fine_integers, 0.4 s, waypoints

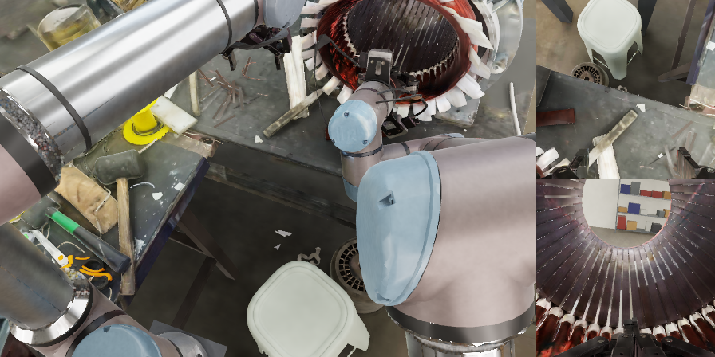R 720 36 104, 88 -14 -45, -10 -99 11, 1. L 578 296 219, 0 0 -100, -18 98 0, 88. Camera 74 6 758, 42 29 -86, 32 -93 -16
72035,3569,10360,25594,-413,15628,68,57765,29621,21901,2855,-31251,-33,8760

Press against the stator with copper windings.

64113,5566,14817,25861,-712,15821,6937,57759,29622,21895,2880,-31256,-35,8760
